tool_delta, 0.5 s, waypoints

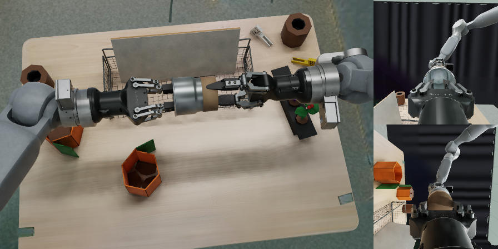R 46 808 344, -99 0 -10, 0 -100 0, 67. L 2 809 343, 99 0 11, 11 0 -99, 26. Camera 1077, 0 94 33, 100 0 0

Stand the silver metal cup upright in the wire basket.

R500500500500500500488 L500501511499500500531
